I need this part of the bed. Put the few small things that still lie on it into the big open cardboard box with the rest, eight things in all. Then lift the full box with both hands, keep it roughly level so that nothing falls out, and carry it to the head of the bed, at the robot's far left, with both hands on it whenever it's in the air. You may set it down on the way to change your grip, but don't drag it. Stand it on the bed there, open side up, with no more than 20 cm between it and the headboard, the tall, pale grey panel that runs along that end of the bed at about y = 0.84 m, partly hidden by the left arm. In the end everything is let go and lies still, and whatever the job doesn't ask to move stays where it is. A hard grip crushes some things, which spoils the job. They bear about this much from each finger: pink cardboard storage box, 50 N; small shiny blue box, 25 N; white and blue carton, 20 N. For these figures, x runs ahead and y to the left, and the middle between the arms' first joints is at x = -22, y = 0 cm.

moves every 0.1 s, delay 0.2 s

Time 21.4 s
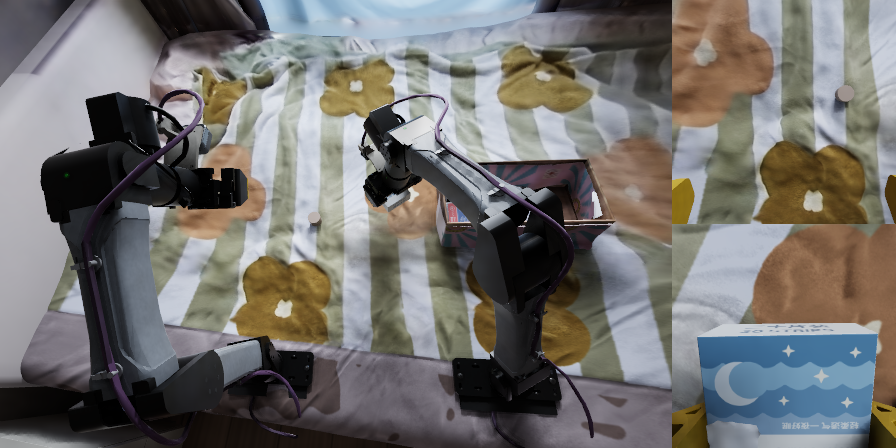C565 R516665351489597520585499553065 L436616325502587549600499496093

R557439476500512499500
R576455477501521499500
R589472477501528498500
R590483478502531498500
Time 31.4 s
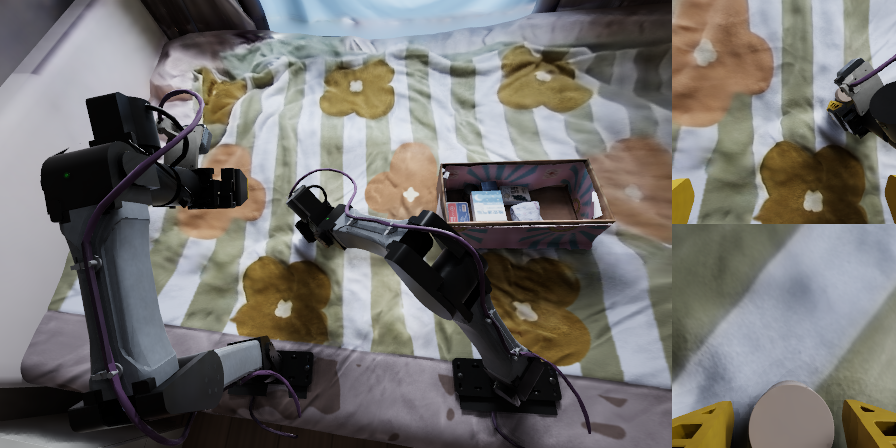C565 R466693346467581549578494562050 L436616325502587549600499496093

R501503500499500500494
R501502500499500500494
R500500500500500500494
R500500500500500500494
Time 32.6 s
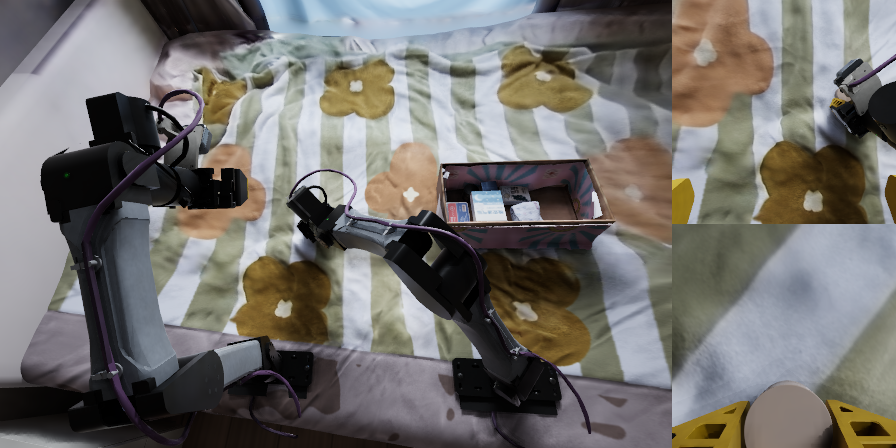C565 R466693346467581549578494562033 L436616325502587549600499496093

hold
R500487500
R500475500
R500455500
R500435500
R499410501501504501500
R498388503502507503500
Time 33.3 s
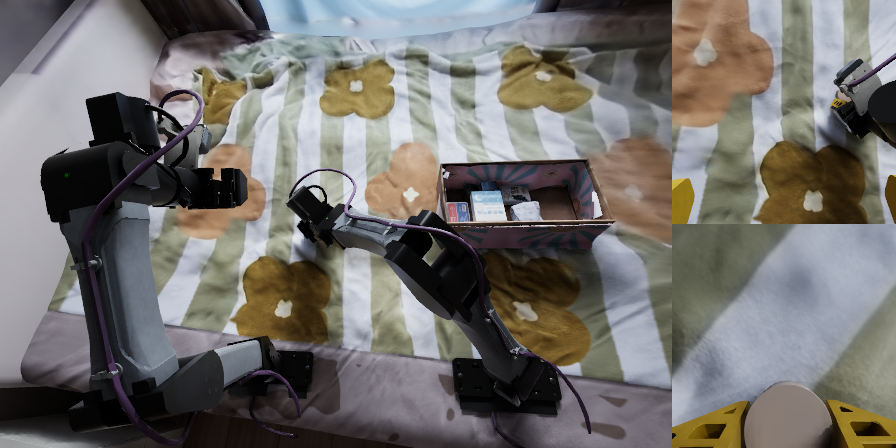C565 R467693345469583547578493562033 L436616325502587549600499496093

R512381502503517504500
R530387498503527503500
R561419493500535500500
R582445492499539499500
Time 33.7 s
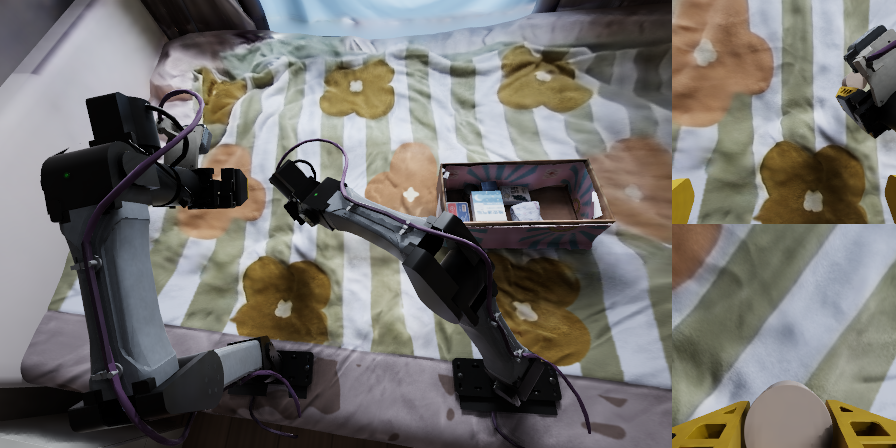C565 R465669348471581551582494557033 L436616325502587549600499496093

R597467493498541498500
R603477496499542499500
R604480500501543500500
R602479500503543500500
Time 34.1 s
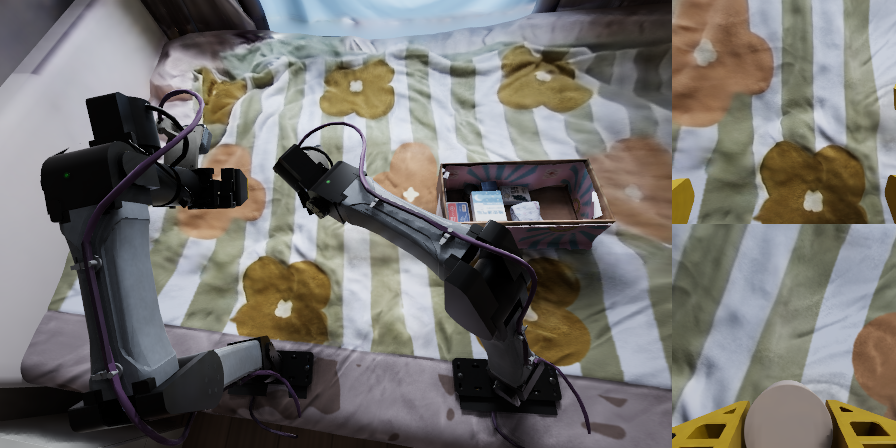C565 R483656345489582556596493529033 L436616325502587549600499496093

R598477498504542500500
R597476496504541500500
R598478494504541500500
R599480492504541499500
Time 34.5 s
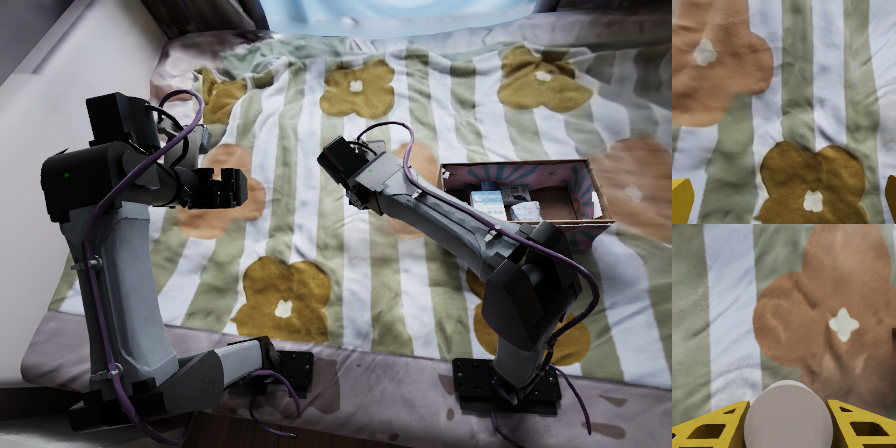C565 R511656346513583554599491490033 L436616325502587549600499496093

R598480491504541499500
R596481489503540498500
R596481487503539498500
R596482485502539497500
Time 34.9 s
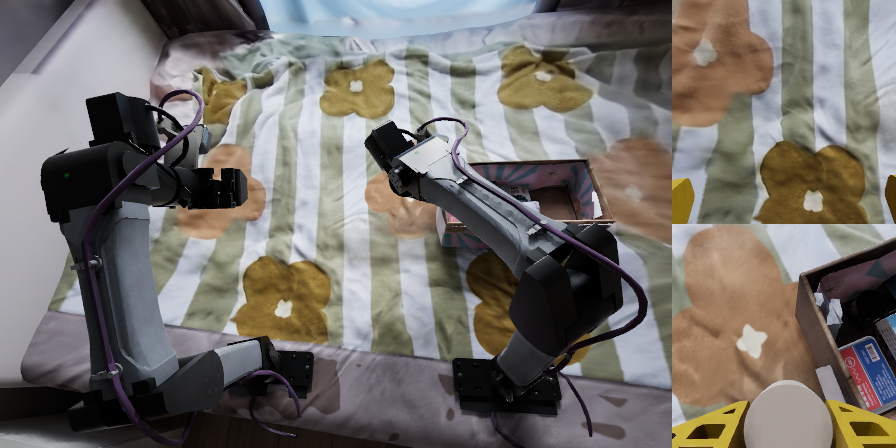C565 R539655347532583546588493452033 L436616325502587549600499496093

R595482483501539497500
R593482483501538496500
R589481483501537496500
R585481486501536496500
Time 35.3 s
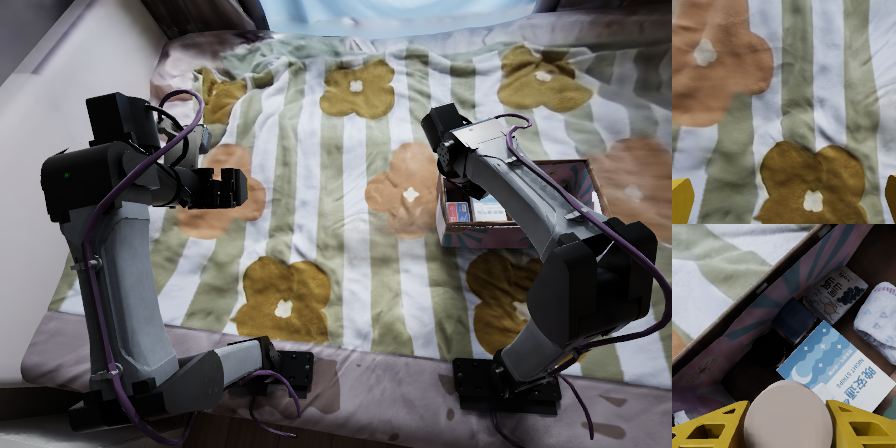C565 R567655346548583530563492422033 L436616325502587549600499496093

R580485489500535496500
R576491488498533496500
R566503486497525496500
R557511485497518496500
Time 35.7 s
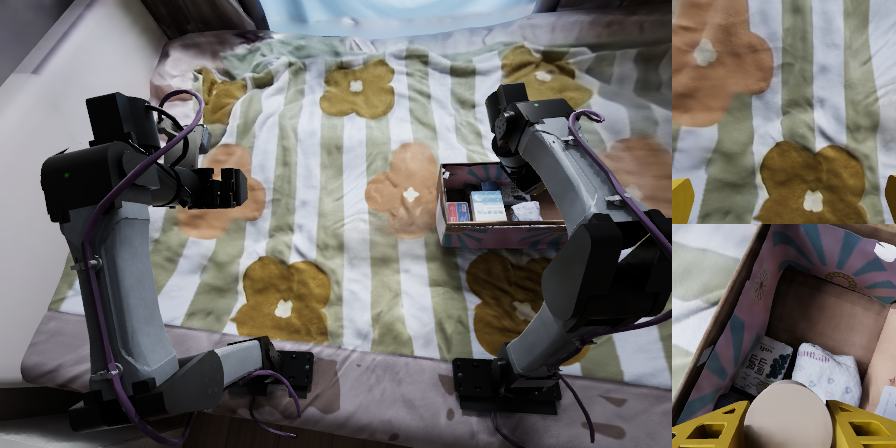C565 R594653345556582513530495405033 L436616325502587549600499496093

R539522486498510496500
R526533490498505496500
R514538494498502497500
R509536498499500497500
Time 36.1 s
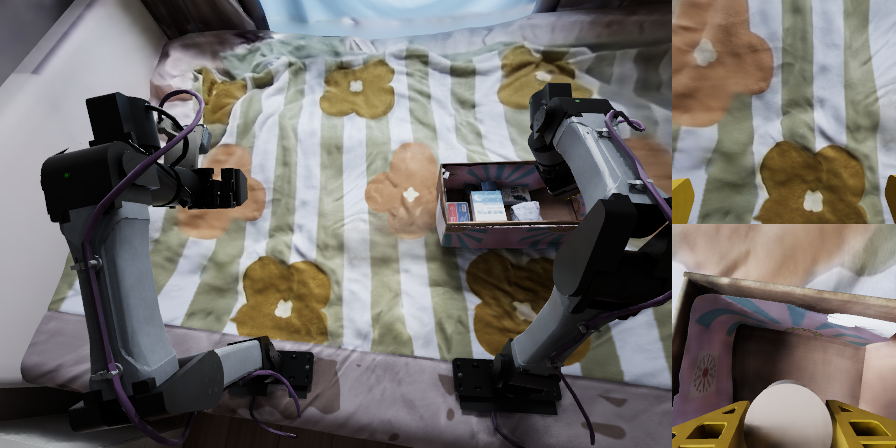C565 R610659342557582501512493401033 L436616325502587549600499496093

R509530499501501497500
R508526499501501497500
R508520498500501497500
R508518498500501497500
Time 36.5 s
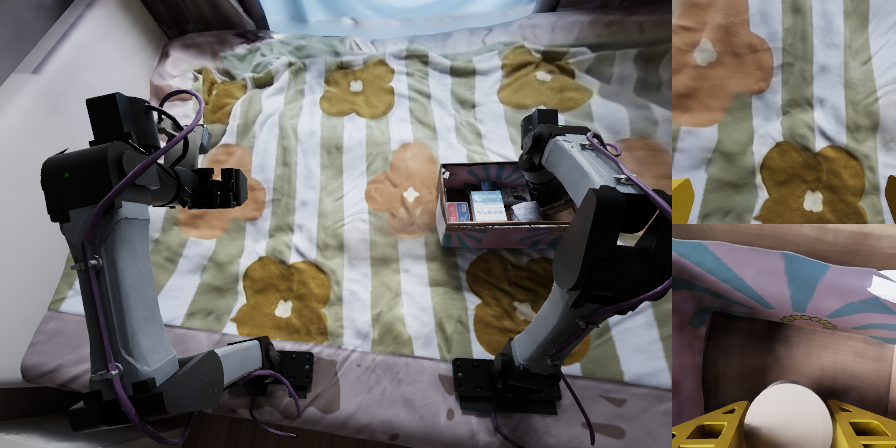C565 R611673341557582500512492401033 L436616325502587549600499496093

R507513496499501497500
R507510495499501497500
R507504494498502497500
R507500493497502497500
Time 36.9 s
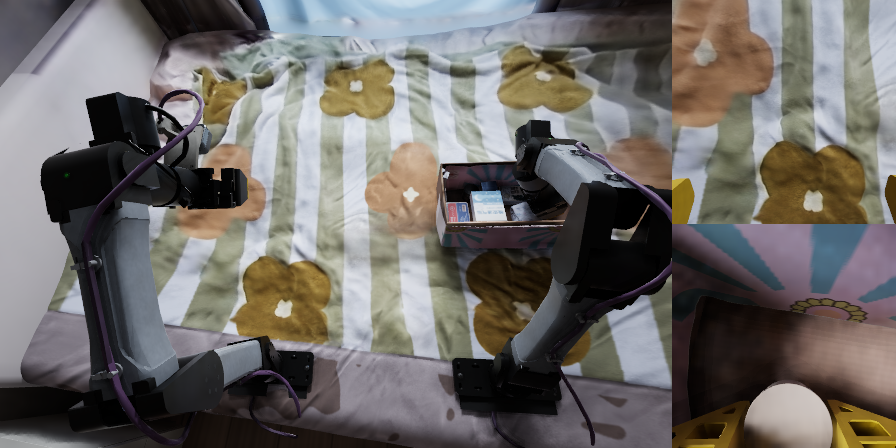C565 R611680342557582502512493401033 L436616325502587549600499496093

R507499492497502497500
R506498491497502497500
R506498491496502498500
R506498491496502498500
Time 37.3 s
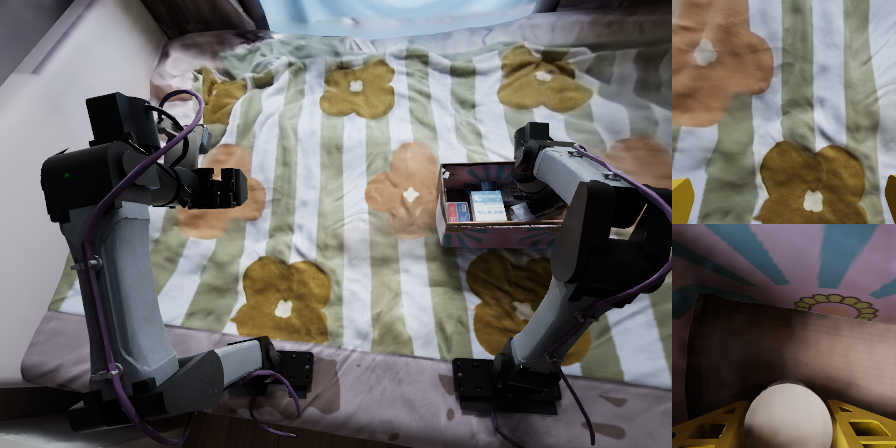C565 R611681342558582502512494401033 L436616325502587549600499496093

R506498492497502498500
R504498493497501498500
R502498494
R501499495
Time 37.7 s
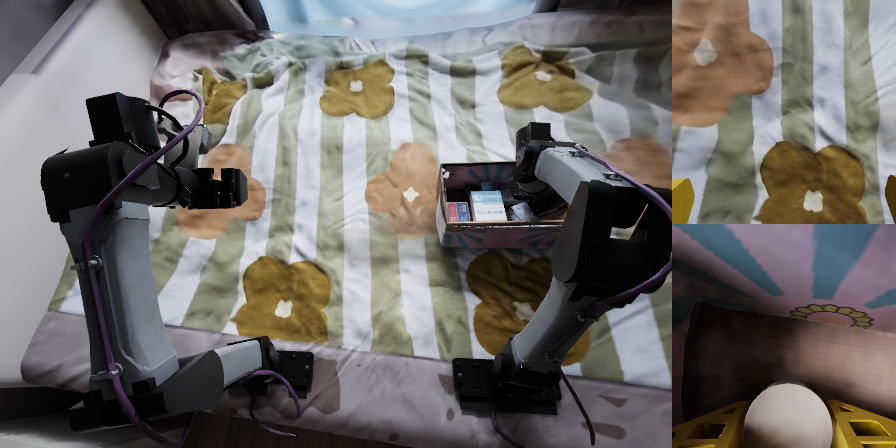C565 R612681342559581502511494401033 L436616325502587549600499496093

R500499496
R500499498
hold
hold
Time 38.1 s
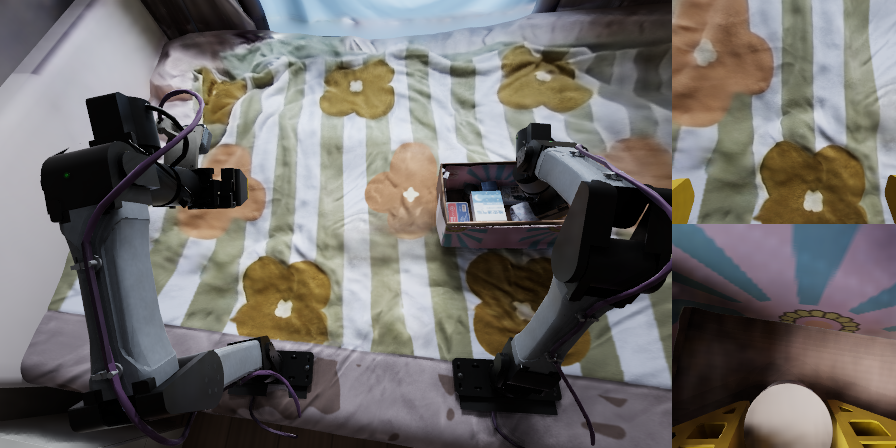C565 R613681340560580500511491401033 L436616325502587549600499496093

hold
hold
hold
R500499501501500500514 L512503502
R500499501501500500513 L524506505
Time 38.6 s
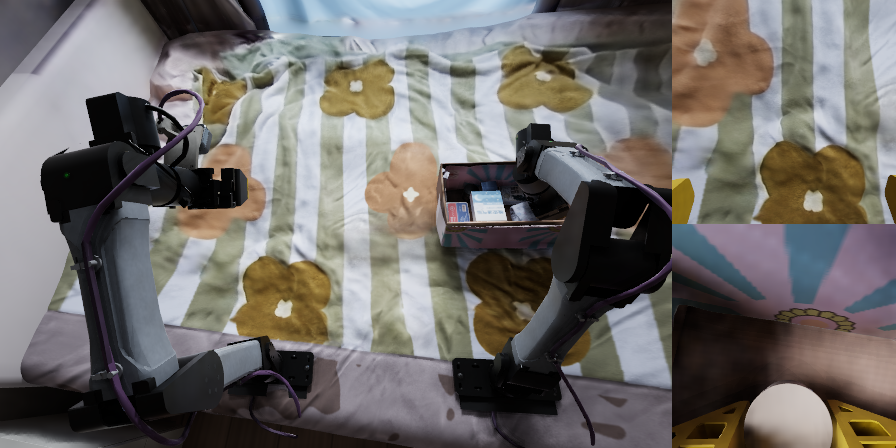C565 R613681340560580499511491401033 L436616325502587549600499496093

R500488501501500500508 L540512508501500499495
R500476501 L548514511503498499495
R500458501 L555514514505495499493
R501440504 L560512517507493499495
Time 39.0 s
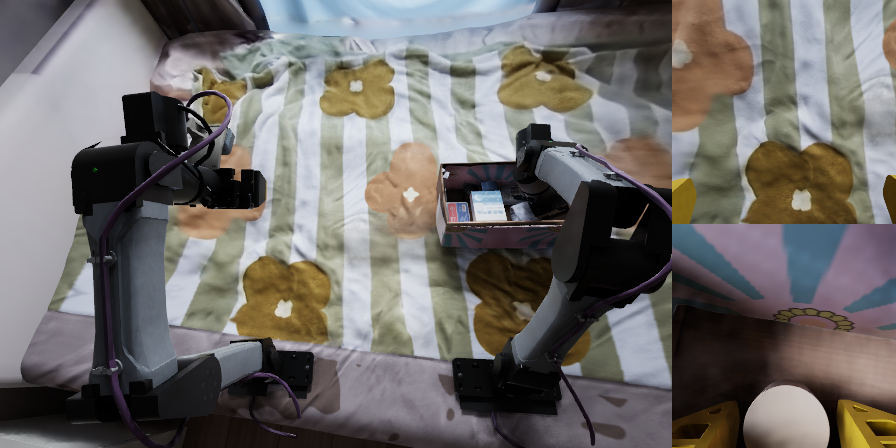C565 R613681340559580498511490401045 L447619326506589546600498490090

R504425501504497500500 L563512520508491499493
R506416494504495500500 L564515523508490498495
R507429490503480500500 L564519527507489498494
R505446490502467500500 L565522528506489498500
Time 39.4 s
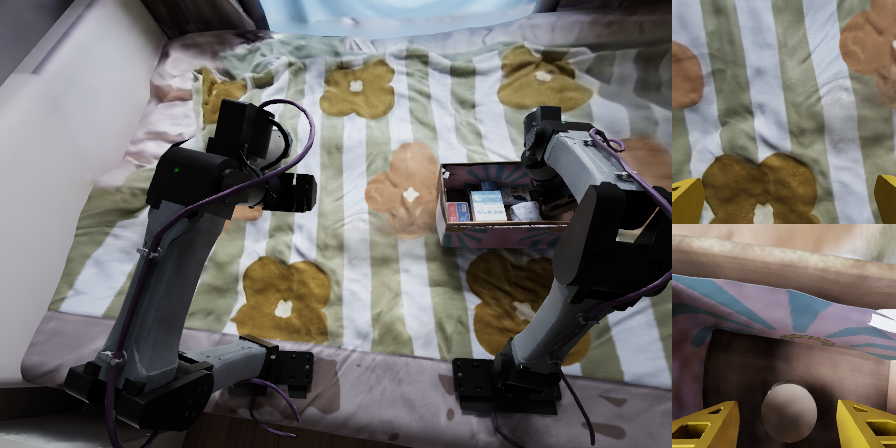C565 R614668341560580499512490401045 L470624327509588547599498485081

R503464492501455500506 L566521528506490498494
R502475501503449501506 L568517527507491498495
R502477511506445502506 L570511528509491497493
R502474517509443501500 L572507528510492496495
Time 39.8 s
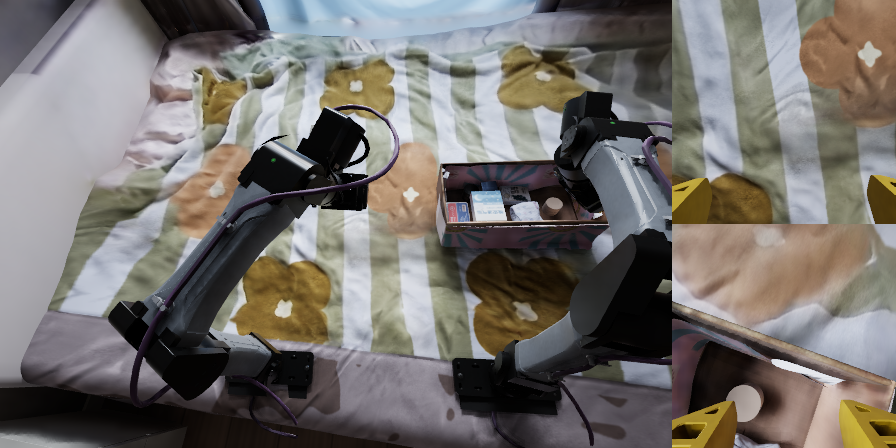C565 R617653333559580511536487407049 L493634331508588547599498487074

R500472519511440501505 L572508527510492496494
R498470519512439500500 L571511526509493496500
R496470518513437500500 L568513524508493497494
R494470516513436499500 L565513523507494497500
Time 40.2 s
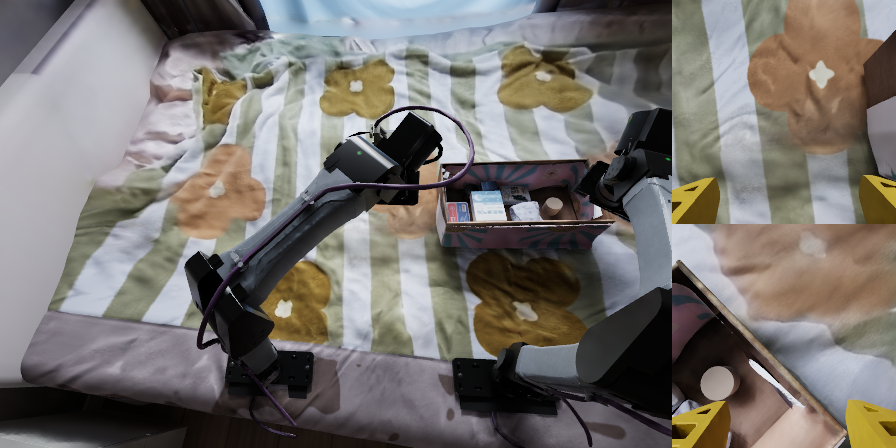C565 R622650329544584533573489432056 L518640337509586550599497488066

R490478516514445499500 L556514520507494498500
R488482518514454499500 L546516515505495500500
R485484520513467499500 L526521509503495502500
R485485520512477500500 L513524506502495503500
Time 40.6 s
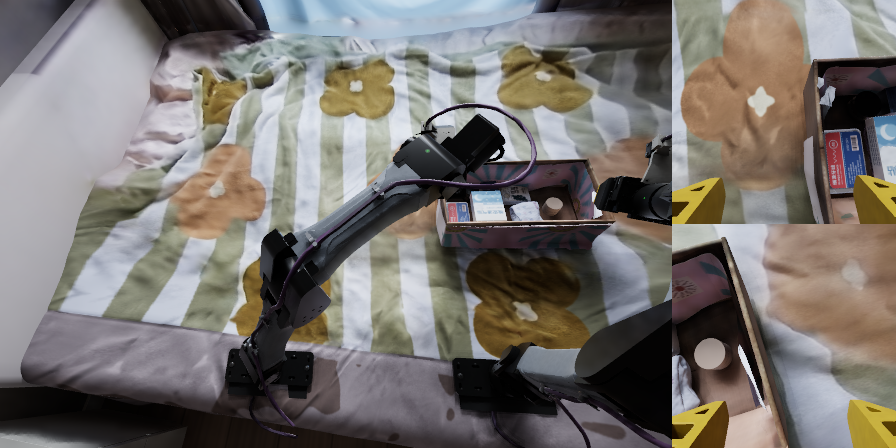C565 R627649327522584550595493470056 L541645342513583555599492489061

R488482518511485500500 L501518503501495504500
R490482516511489500500 L498512504502496503500
R492482515510491500500 L499511504502497503500
R493482515510492500500 L499511503502497503500
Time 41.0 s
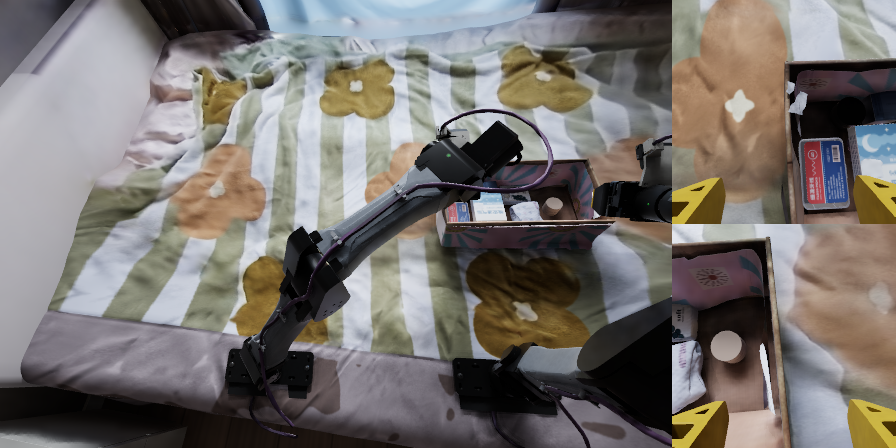C565 R625649329512583555599494487056 L547649343512582556599492490061

R495483514509494500500 L499510503502497503500
R496484512508495500500 L499509503502497503500
R498487510507497500500 L500508503501498503500
R499491507505498499500 L500508502
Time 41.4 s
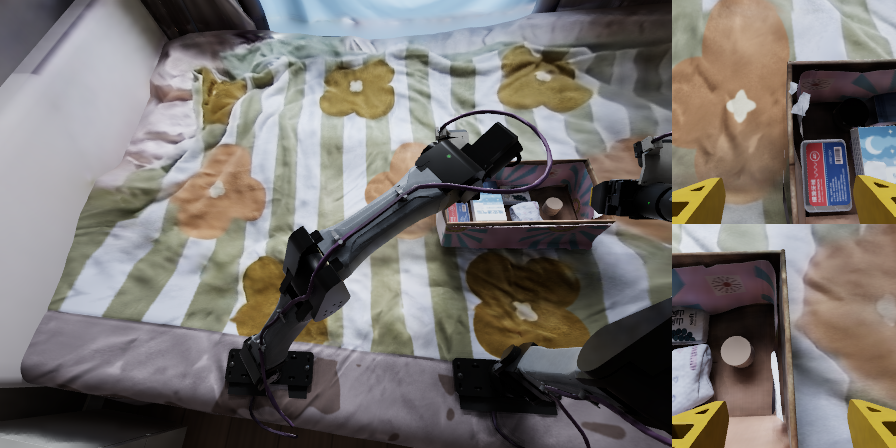C565 R623648330509581558600495492056 L546650343511582556599492492061

R500495503 L500505501
R500497501
L500496500
L500496500
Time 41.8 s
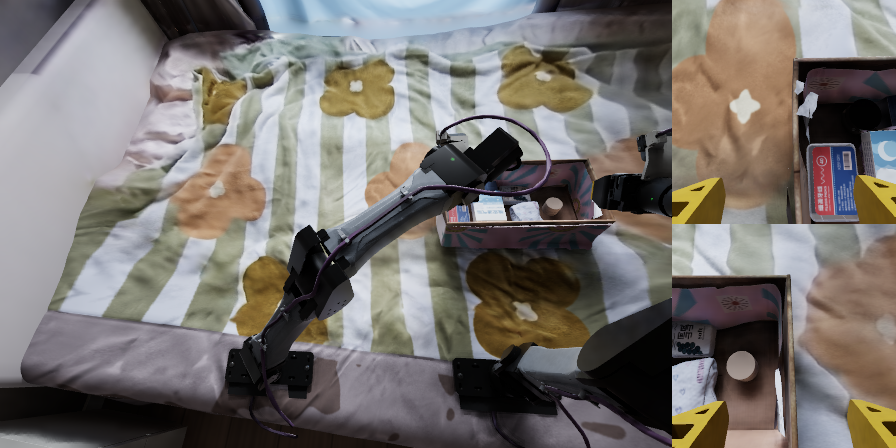C565 R623645333507578563600495494056 L546653344508582557600495493061

L501496500
L501496500
L501496500
L501496500
L500497499
hold
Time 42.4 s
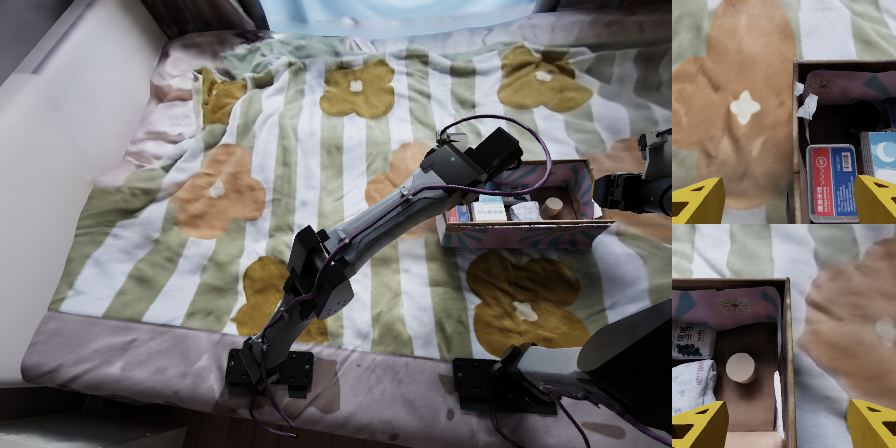C565 R623645333508577563600495494056 L546653344508582557600495493061

R500502499
R500503499
R500503499
R501503499
R501503499
R501503499
R500503499
R502513502 L501510499
R504523504 L504520499
R505533507 L505529501
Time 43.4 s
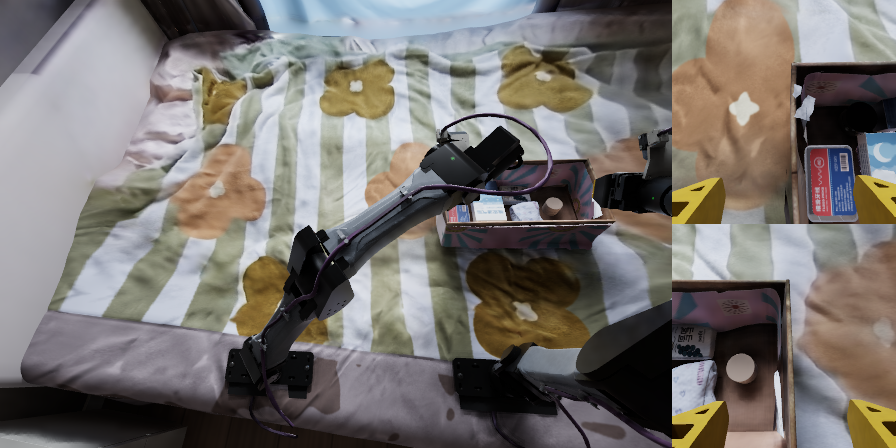C565 R623644333508577563600494494056 L547652344508582557600495493061

R507538510 L507532505
R508538512 L508527509503499496500
R507538513 L509524512503499496500
R505533512 L508520512503499496500
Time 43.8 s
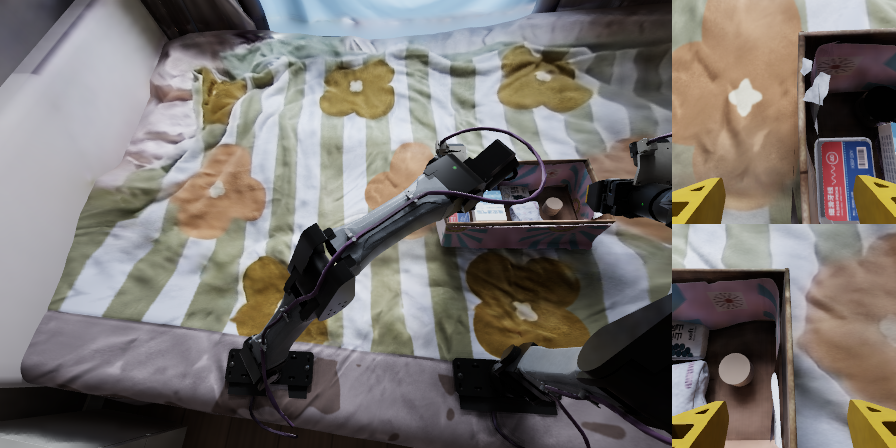C565 R624651334508577564600494494056 L546661343505583555600498493061

R504528511 L508517513503499496500
R503524510 L505520511502499497500
R503522508 L503522510
R502519505498502502500 L502518508
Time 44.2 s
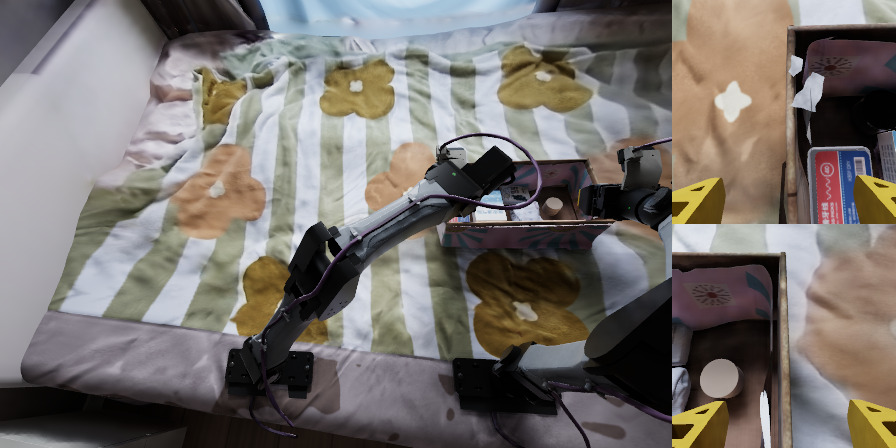C565 R625658336509577564600493495056 L548665344508582557600496492061

R501517503498502502500 L502515507
R499515502497501503494 L501512506501500499494
R499515501497501503494 L501512506500500500494
R498515501497501503488 L500511505500500500488
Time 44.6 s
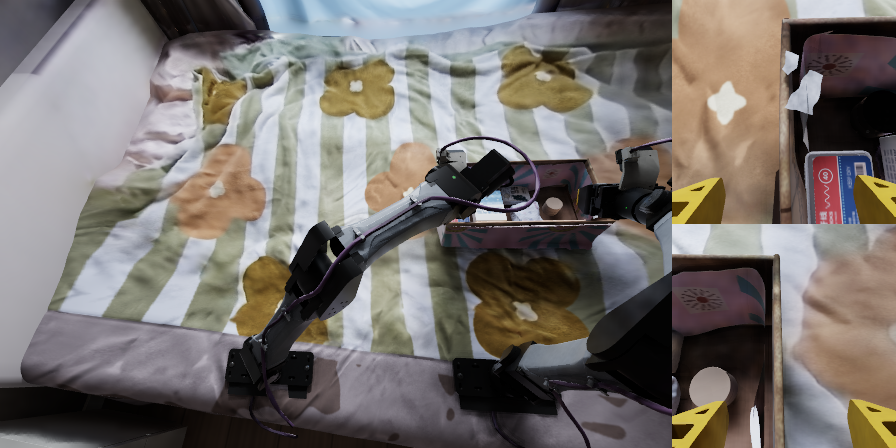C565 R626660337510576565600492494055 L549667345508582557600495492060

R498515501497501503488 L500510505500500500488
R499513500497501503488 L500508505500500500488
R499509500498501502488 L500507504500500500488
R500504499499501501488 L499505503500500500488
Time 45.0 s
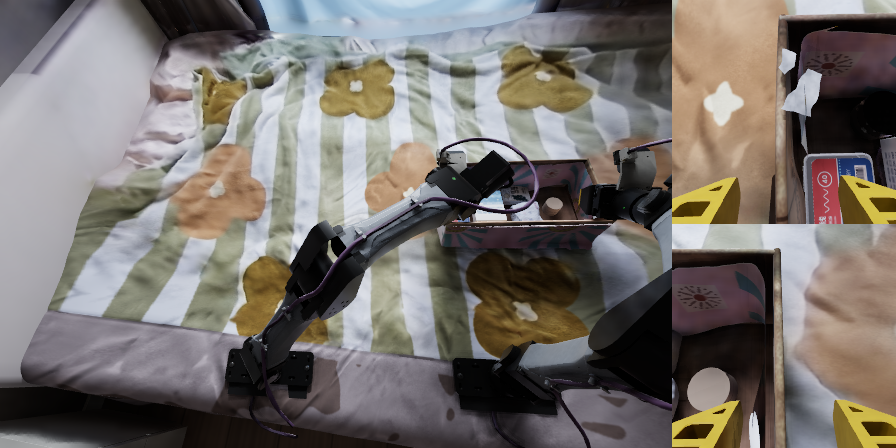C565 R626662338509577564600494494040 L549668345509582557600495492044

R500501499500500500488 L499503501500500500488
R500500500500500500488 L499500500500500500488
R500499500500500499488 L500498500500501500488
R500499500500500499489 L500498500500501500488
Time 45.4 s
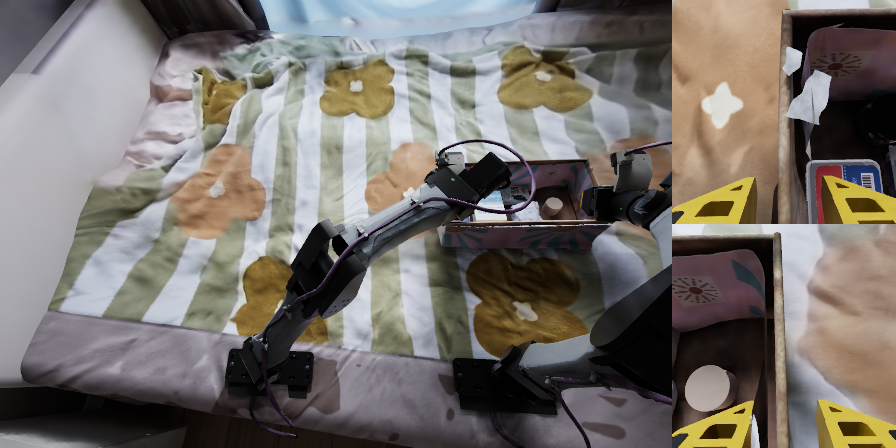C565 R626664338508578563600495493022 L549670346508582557600495493026

R500499500500500500492 L500498500500500500490
R500499500500500500495 L500498500500500500492
R501498500 L498499499500500501495
R502498500 L497499499
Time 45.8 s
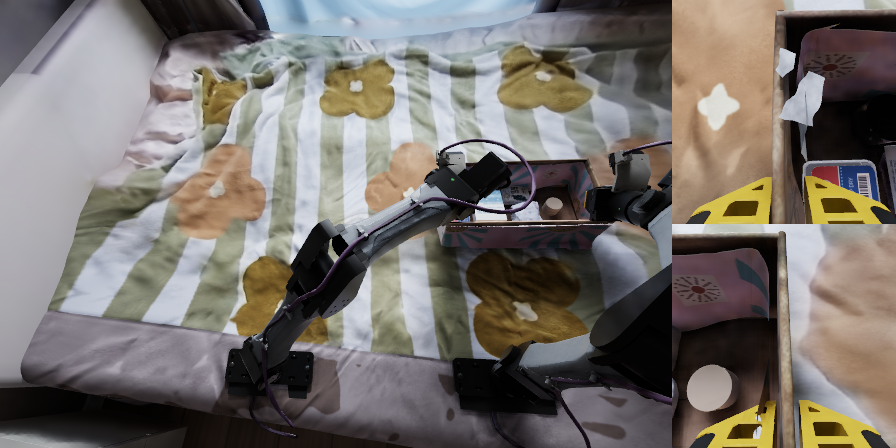C565 R625664338508578562600495494005 L550670346510581557599494492009

R502498500 L497499499
R502498500 L497499499
R501498500501499499496 L497499499500499501495
R501498500 L497499499500499501504
L497499499
R500498501500499499504 L497499499
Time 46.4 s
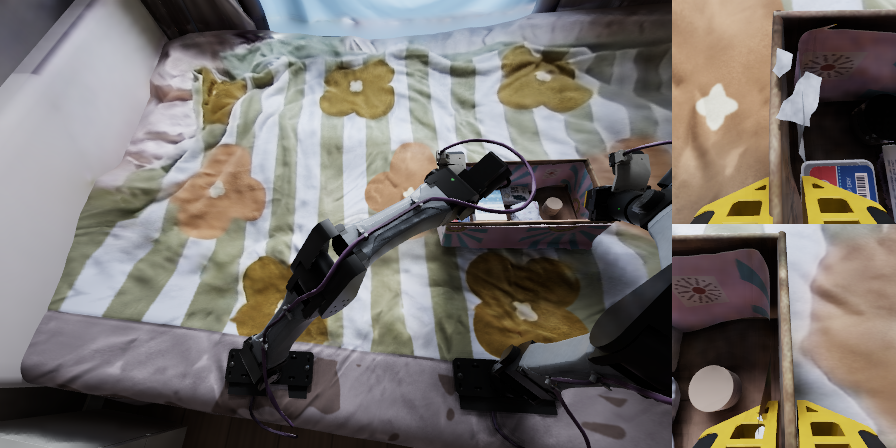C565 R625664338508578562600496493004 L550670346510581557599493492008

L497499499
L497499499
L498499500
L498499500
L498499500
L498499500
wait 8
R501491500 L499490500
R501483500 L499482500
R497469498502500501500 L495465498501501502500
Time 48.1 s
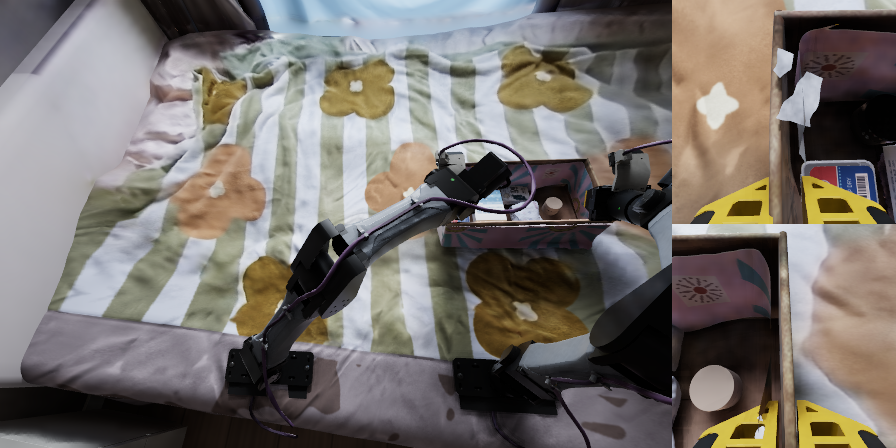C565 R625664338507578562600496494004 L550670346510582557600493493008

R494457498504501501500 L492449498503501502500
R476455497507499501500 L474445491506499503500
R459457496509497501500 L457445484508497503500
R444470494509495503500 L438454476509494505500
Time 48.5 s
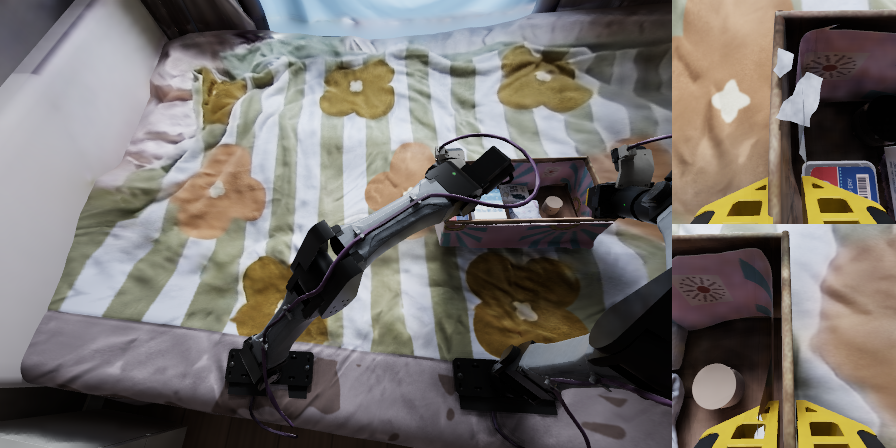C565 R623659337504579561600499496004 L548665345507583556600495494008

R437484495510494504500 L431463474509493506500
R436494497508494503500 L433478476507493505500
R438497500507495501500 L435486480506494503500
R439494504507495499500 L437488483506494501500
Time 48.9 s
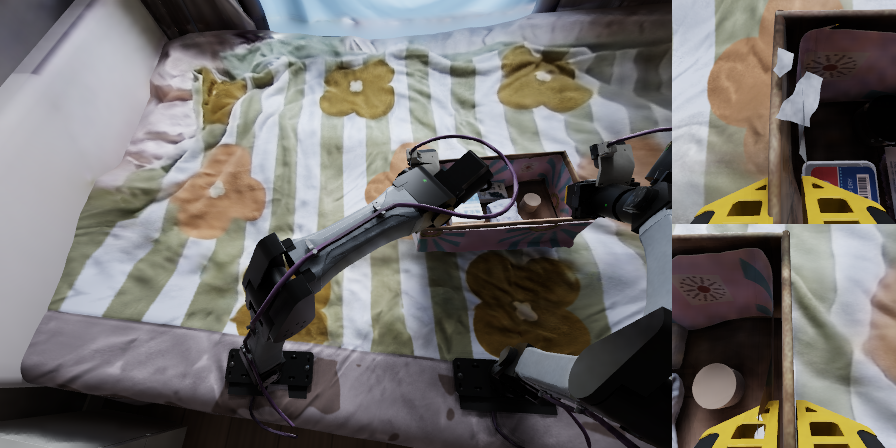C565 R604652334495577564600503504003 L529655336499580560600499502008

R439492504508496498500 L437488484506494500500
R440492503508497498500 L439488484506494500500
R441494502507497498500 L439489483506494500500
R441495503506497498500 L440490483505494500500
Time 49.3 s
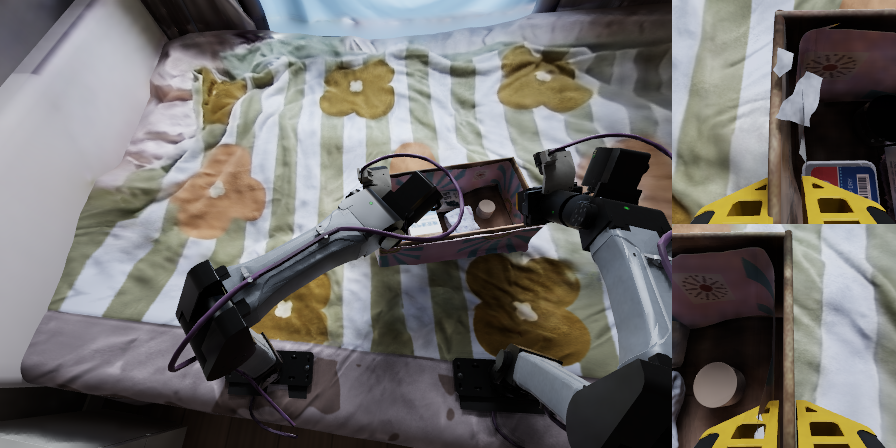C565 R581653334486576563599505516003 L505654329492580560599501512008

R441496503506498498500 L440491484505494500500
R441498502506498499500 L440491483505495501500
R441500500505498499500 L440492482504495501500
R440502500504498499500 L440493481503495501500
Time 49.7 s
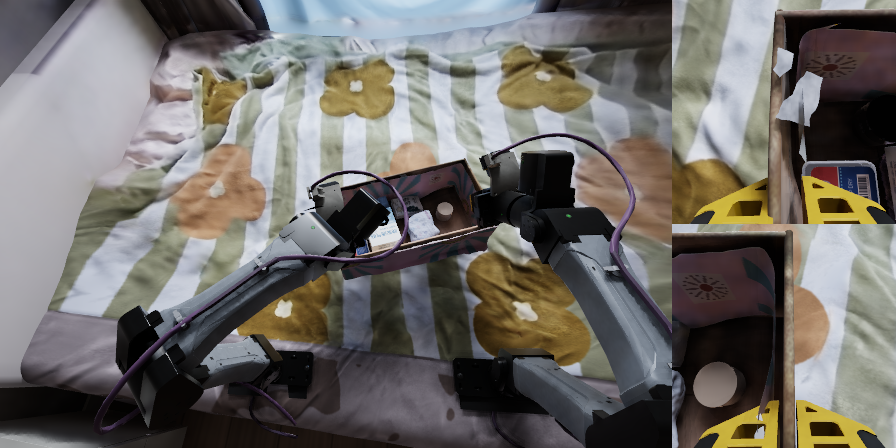C565 R558652335480575563596504526004 L483654321486579560597500522008

R439504501503498499500 L439494481502495501500
R438505502502498498500 L440496481501494501500
R439502503503498498500 L441496481501495500500
R440500503504498497500 L442495482502495500500
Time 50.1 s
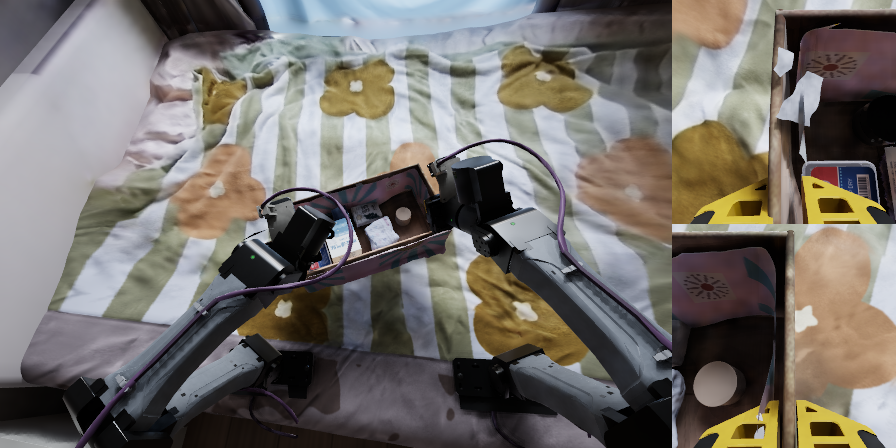C565 R534653333473574562593505535004 L461654314480578559595501531008

R441501503504499497500 L443495482502496500500
R441502503504499498500 L444495482503496501500
R442503503504499498500 L445495483503497502500
R444503502506500499500 L447494485505499503500
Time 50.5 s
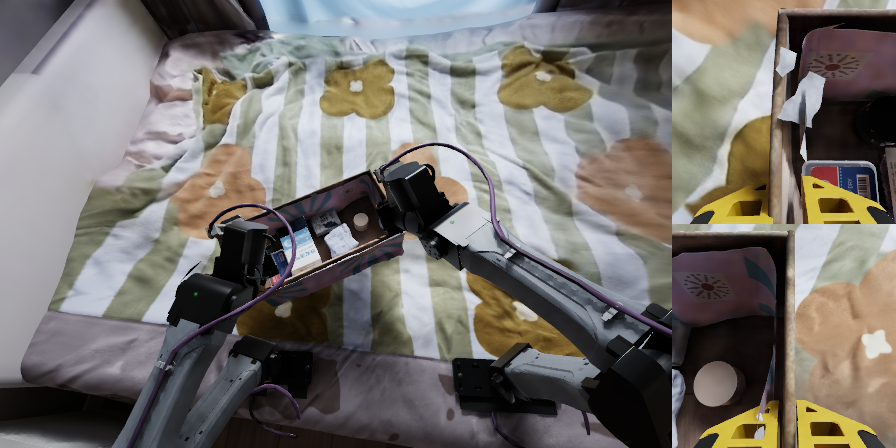C565 R510653333466573559589505545004 L439654306473578556590501543008

R445503503507501501500 L448490487508500505500
R448502502508503502500 L448488493510504506500
R448499503509505503500 L446484500513507508500
R449497502510508505500 L442479509515512511500
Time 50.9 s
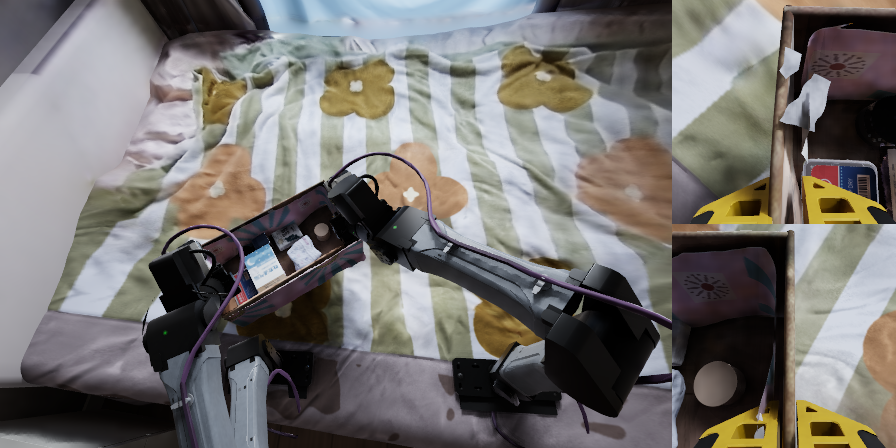C565 R487656330460573555583504555004 L420657294466580549583501556008

R450496503511511506500 L438475518517516514500
R451496502511513507500 L435472521518518517500
R451495502511513508500 L434468522519518519500
R451494501510513509500 L433462521519517521500
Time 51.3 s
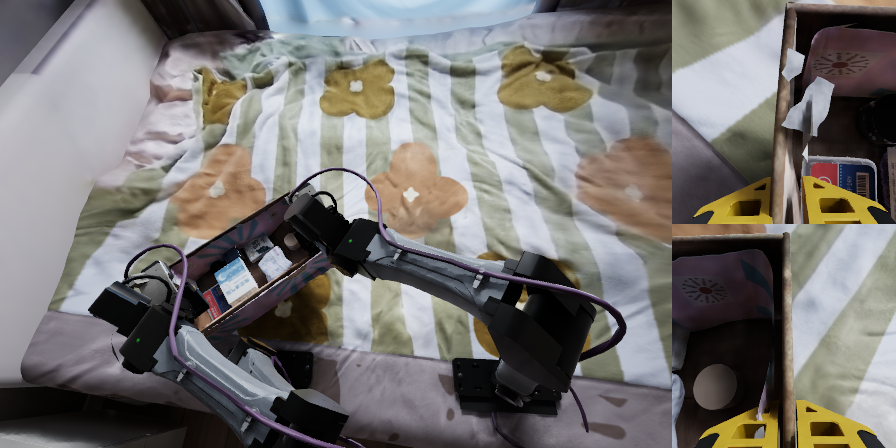C565 R469658326457570557581502558003 L404661287466582547580498561008

R450493501510513511500 L433458520519516522500
R451491501510513512500 L433454520520516523500
R453493500509512512500 L435455520519516523500
R456496500508512511500 L439457519518515522500
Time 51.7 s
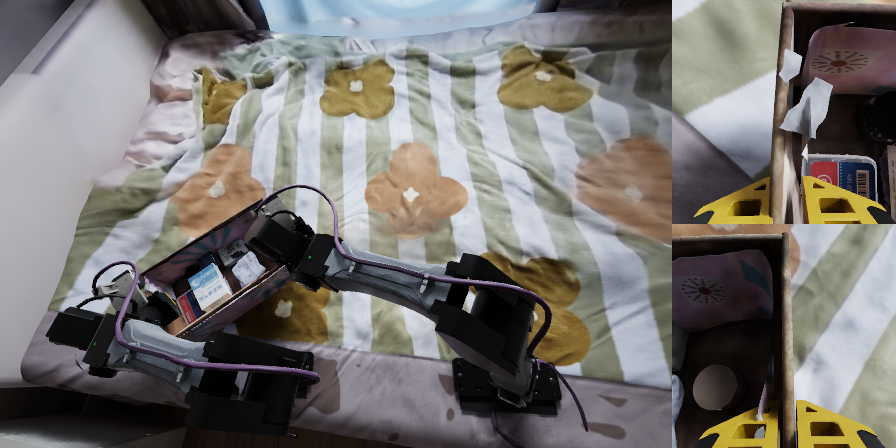C565 R452659323457566562582500557003 L387663285467579552581496558008

R458497500508512511500 L442458518518515522500
R460498499507512511500 L444458518518515521500
R463499498507512511500 L446459517517515520500
R466500498506512510500 L449460518516515520500
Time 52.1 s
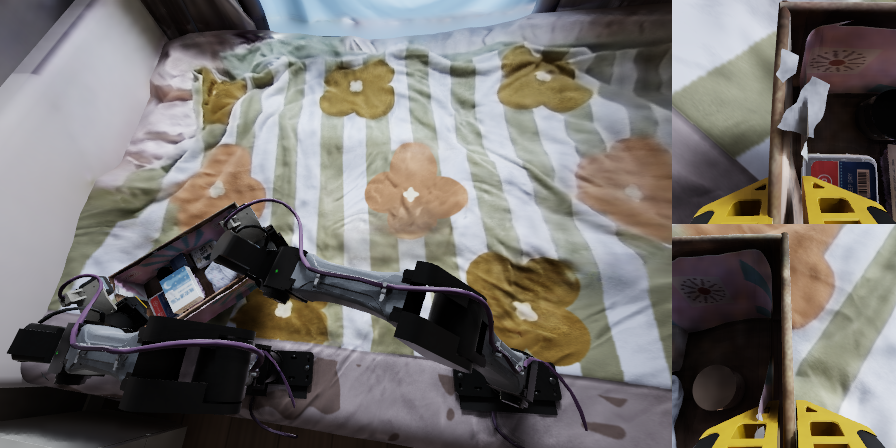C565 R437659321455559567583500556003 L371663284464573557583497556008

R468500498505512509500 L453462517516514519500
R472503499504511508500 L457467516515513517500
R475507499503511507500 L461471515514513516500
R482513500502510506500 L468477516513513516500
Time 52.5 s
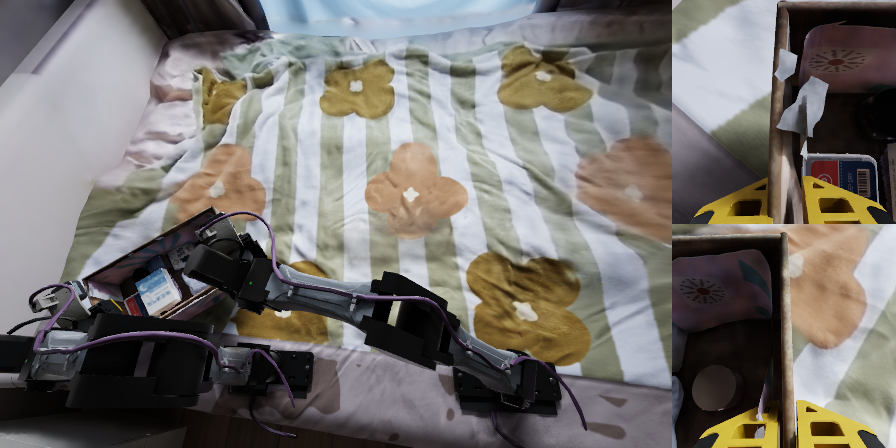C565 R424660319454554571584501554004 L358662283461569562584499554008

R487518501501510506500 L473483517512512515500
R494521502501510506500 L480486518511512515500
R498522503501510506500 L484487519512512514500
R500521504501509506500 L487487519512512514500
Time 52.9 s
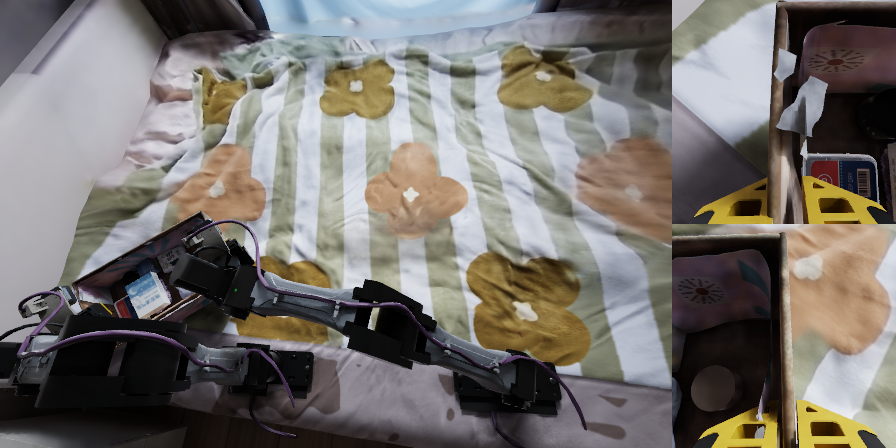C565 R417663318454552572585501553004 L350665282461567563584499554008

R501522505501509506500 L489489519512512514500
R502523505501508505500 L490489519512511514500
R502523505501508506500 L490488519512511514500
R503522505500507504500 L493490514510509512500
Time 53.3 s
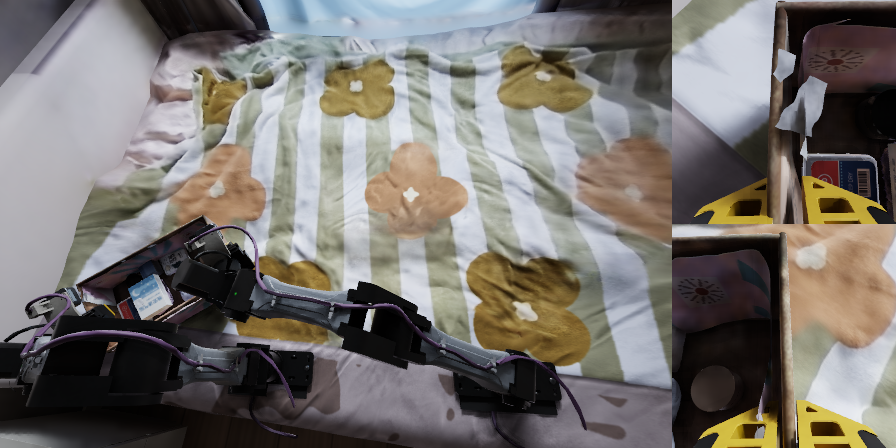C565 R417667317455553572585501552004 L349669282461567563585499553008

R505522504499505503500 L496493509507506510500
R506520504498503501500 L500494504506504508500
R507519504497501500500 L503495502504502506500
R507518502497501500500 L503496502504503505500
